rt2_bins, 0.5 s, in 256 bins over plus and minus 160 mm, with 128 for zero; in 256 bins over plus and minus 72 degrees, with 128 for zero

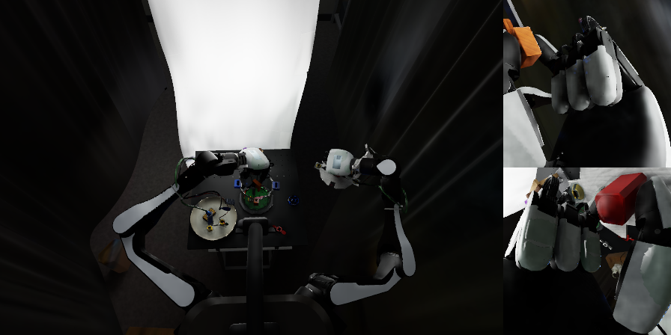R 451 -340 216, -1 0 -100, -49 -87 1, 27, tips 40 97 68, 43 48 76, 23 76 1, 39 72 -12, 53 71 -25. L 379 -13 257, -56 -36 -75, 57 -82 -3, 13, tips 34 -91 73, 36 -56 80, 15 -76 10, 31 -76 -4, 44 -76 -15. Camera -127 35 1157, 54 -3 -84, -4 -100 1

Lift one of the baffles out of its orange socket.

0 128 128 128 128 128 128 255 128 128 128 128 128 128 128 128 128 128 128 128 128 128 128 123 131 129 128 127 182 255 128 128 128 128 128 128 128 128 128 128 128 128 128 128 128
